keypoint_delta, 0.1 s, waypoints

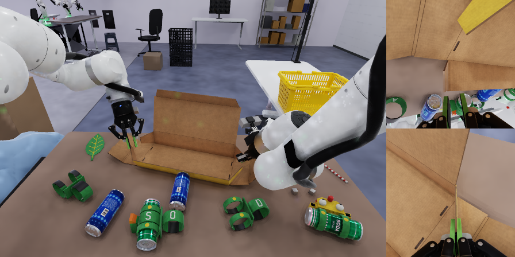R 202 549 642, -23 81 55, 91 -2 40, 4. L -221 490 651, 26 82 -50, 95 -14 26, 22. Camera 595, 1 54 84, 100 -1 0

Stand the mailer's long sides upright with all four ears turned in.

R500500500504500501496500497 L478491509552473512539516540
